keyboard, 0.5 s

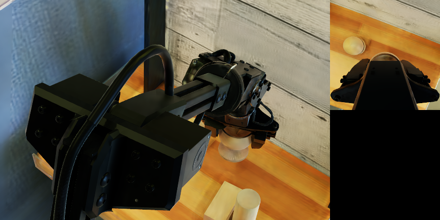R 95 573 428, 10 95 30, 95 0 -31, 48. Camera 671, 0 78 63, 100 0 0

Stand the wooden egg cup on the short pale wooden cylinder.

> a73 s9 q8 x12
